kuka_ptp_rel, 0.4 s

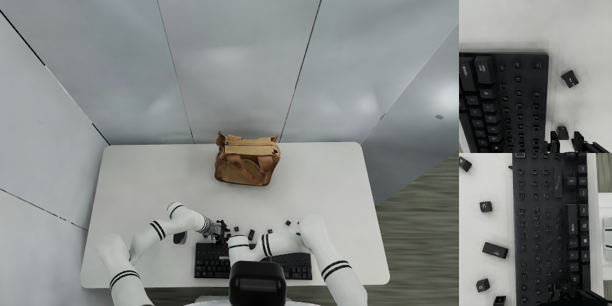R joints 84 119 -153 -73 -111 -72 6, 195 39 38, 0 0 -100, -100 -1 0, 14. L joints -39 -92 135 78 103 57 52, 299 83 33, -1 -42 -91, 100 -1 0, 27. Camera 67 53 1246, 43 2 -90, 2 -100 -1

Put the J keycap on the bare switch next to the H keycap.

R: PTP_REL {A1 1.30, A2 -0.21, A3 -1.14, A4 0.57, A5 1.64, A6 1.31, A7 0.23}
R: GRIP(7.9)
L: GRIP(27.7)
